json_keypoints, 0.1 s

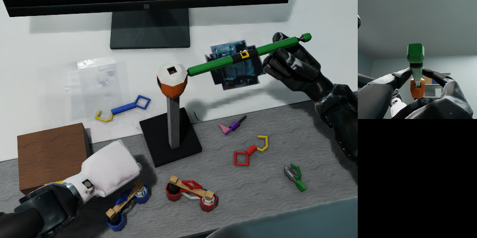R 523 -192 305, -12 70 70, 99 16 2, 13, tips 3 92 172, 5 131 183, -7 91 119, -27 92 121, -46 95 119. L 407 128 109, 24 -11 -97, 31 -93 18, 0, tips 14 113 161, 16 140 167, 22 103 108, 41 105 108, 58 110 104. Camera 107 80 868, 47 -10 -88, -20 -98 0
{"right": {"points": [537.6, -276.0, 220.6, 506.7, -194.6, 304.9, 539.3, -189.5, 305.4], "thumb": [2.7, 92.3, 171.6], "index": [5.2, 130.9, 183.2], "middle": [-7.4, 90.9, 119.2], "ring": [-27.5, 92.1, 121.2], "little": [-45.8, 95.0, 119.3]}, "left": {"points": [378.6, 141.6, 224.4, 410.1, 119.1, 110.3, 403.8, 137.7, 106.7], "thumb": [13.6, 112.9, 160.7], "index": [15.7, 140.0, 166.7], "middle": [21.7, 102.7, 107.9], "ring": [41.2, 105.1, 108.2], "little": [57.9, 109.7, 104.5]}}

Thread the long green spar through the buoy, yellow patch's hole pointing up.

{"right": {"points": [535.8, -268.7, 220.5, 510.5, -185.9, 304.3, 531.7, -182.6, 304.7], "index": [5.2, 130.8, 183.1]}, "left": {"points": [378.7, 141.5, 224.4, 410.2, 119.0, 110.3, 403.9, 137.6, 106.7], "thumb": [13.6, 112.2, 161.0], "index": [15.6, 139.3, 166.4]}}
